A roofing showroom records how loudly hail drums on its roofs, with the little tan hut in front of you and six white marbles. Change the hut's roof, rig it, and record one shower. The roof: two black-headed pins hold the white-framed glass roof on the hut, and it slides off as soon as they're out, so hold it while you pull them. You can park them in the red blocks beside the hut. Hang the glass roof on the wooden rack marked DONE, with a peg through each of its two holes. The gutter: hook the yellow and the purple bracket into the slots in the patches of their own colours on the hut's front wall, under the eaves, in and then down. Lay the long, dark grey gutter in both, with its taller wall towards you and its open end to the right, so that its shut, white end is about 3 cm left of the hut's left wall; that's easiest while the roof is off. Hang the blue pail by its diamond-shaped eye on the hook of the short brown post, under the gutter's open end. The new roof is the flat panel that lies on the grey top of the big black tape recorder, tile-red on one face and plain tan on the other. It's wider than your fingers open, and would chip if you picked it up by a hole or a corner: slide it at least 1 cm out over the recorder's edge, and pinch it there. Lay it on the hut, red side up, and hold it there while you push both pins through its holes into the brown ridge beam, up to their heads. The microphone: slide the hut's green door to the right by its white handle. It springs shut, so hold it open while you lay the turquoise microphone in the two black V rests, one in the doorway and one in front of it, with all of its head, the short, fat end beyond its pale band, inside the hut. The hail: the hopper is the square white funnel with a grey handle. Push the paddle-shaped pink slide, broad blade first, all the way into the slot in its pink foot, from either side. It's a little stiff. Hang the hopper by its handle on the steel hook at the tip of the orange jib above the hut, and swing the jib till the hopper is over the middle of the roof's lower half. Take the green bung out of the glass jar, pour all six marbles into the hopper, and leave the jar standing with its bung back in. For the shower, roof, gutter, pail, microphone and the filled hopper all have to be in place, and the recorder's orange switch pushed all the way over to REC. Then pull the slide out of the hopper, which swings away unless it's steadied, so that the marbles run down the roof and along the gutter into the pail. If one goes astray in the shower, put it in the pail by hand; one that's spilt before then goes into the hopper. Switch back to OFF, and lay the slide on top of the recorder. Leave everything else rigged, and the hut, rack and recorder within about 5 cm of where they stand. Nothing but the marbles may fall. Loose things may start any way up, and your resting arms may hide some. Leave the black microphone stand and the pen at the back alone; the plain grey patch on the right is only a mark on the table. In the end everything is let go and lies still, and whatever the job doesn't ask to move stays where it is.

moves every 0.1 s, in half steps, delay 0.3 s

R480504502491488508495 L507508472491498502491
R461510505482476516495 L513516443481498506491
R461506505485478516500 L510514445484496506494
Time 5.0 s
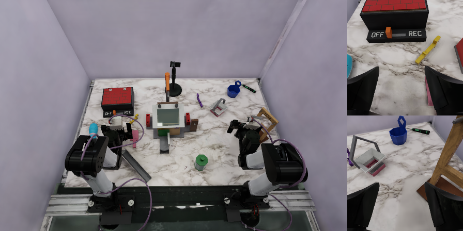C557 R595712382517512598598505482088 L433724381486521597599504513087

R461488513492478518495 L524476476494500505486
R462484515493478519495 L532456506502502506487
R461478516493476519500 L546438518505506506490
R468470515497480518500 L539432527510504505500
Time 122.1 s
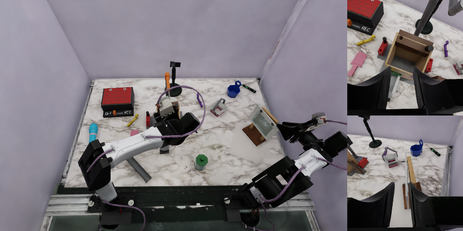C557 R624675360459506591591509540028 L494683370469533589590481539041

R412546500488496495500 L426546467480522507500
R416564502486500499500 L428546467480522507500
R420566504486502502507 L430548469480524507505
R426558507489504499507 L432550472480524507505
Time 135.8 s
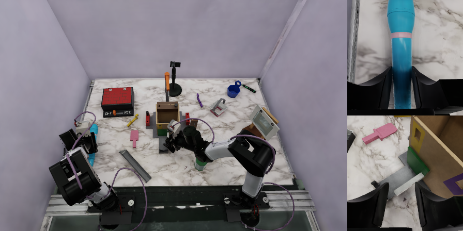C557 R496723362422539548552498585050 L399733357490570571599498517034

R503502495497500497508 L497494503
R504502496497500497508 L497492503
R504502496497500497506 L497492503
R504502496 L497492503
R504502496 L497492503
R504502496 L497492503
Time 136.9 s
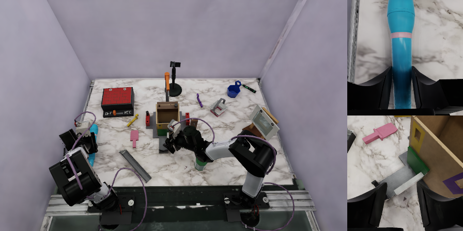C557 R496722362422539548552498585057 L400733356490571570599497517034

R513536515493498495500 L565440464480490486490
R515530516496498496500 L575458461477488483490
R519526513496496496500 L580464467475488484490
R525526510496496496500 L578464477477486489490
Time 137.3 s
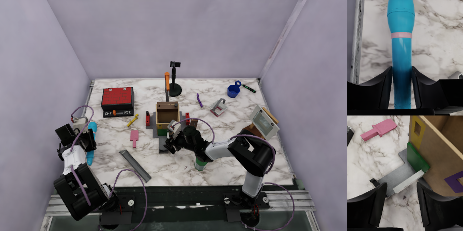C557 R497724362422541548552499585057 L403721353492574567598494518034

R527526506496496496500 L574464488479488492490
R532526503496496496500 L574468490481488493490
R534520505 L573472489480486496490
R535512509 L571476490483486499490
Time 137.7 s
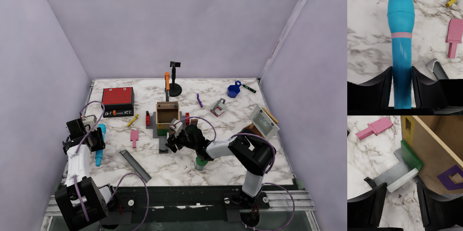C557 R499725364423542548552500585057 L417716350497581558597490520034

R533504513 L573478489484486503490
R530498513 L571480490486486505490
R528496510 L570482492485486508490
R525496507 L570484492490486509490
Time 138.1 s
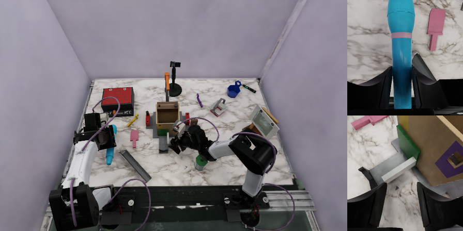C557 R504729363423545546552501585057 L431714349499587550597489520034

R525494507504494502500 L569484490495486512490
R525494507504494502500 L570482489498486513490
R525494507504494502500 L570482489502486514490
R525494507503494503500 L569482490508488515490
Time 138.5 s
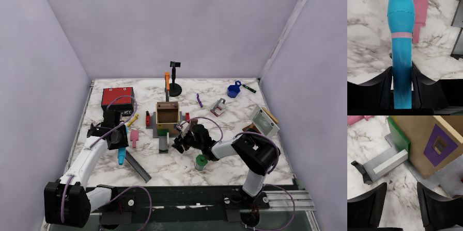C557 R508729364424545547553501585057 L446712347498590544598493520034

R524494506503494503500 L569484490510488515490
R515494505503494503500 L541486495511486512490
R508494503504494502500 L540486497515488511490
R501496501504494502500 L546486494516490510490
